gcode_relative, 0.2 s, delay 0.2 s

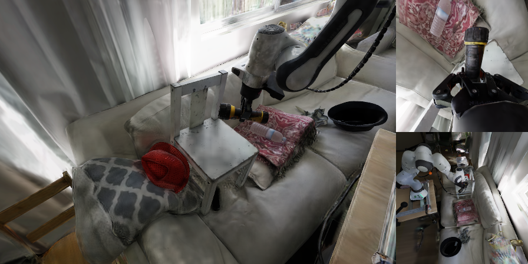R 589 -28 327, 17 1 -98, -57 81 -9, 43. Camera 273 534 843, 53 -50 -69, -73 -68 -7

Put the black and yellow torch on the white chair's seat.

G91 G1 X6.9 Y26.9 Z-3.2 A-0.8 B-1.4 C5.0 S2.9
